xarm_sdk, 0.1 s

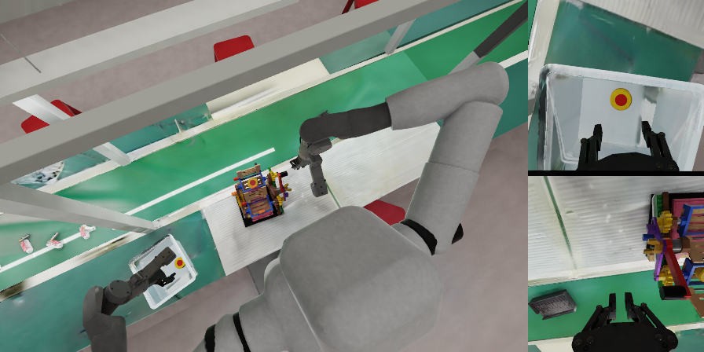R 319 -151 218, 4 -1 -100, 13 99 0, 13. L 218 448 99, 11 -24 -96, -93 -36 -1, 57. Camera 129 95 1014, 26 -13 -96, -45 -89 0
right.set_servo_cartesian([319.1, -150.9, 218.2, -179.7, 2.3, 172.7])
right.set_gripper_position(154)
left.set_servo_cartesian([218.1, 448.4, 99.3, -179.2, -15.2, -68.9])
left.set_gripper_position(670)

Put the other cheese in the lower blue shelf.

right.set_gripper_position(155)
left.set_servo_cartesian([215.2, 449.9, 95.1, -179.6, -14.9, -67.8])
left.set_gripper_position(668)
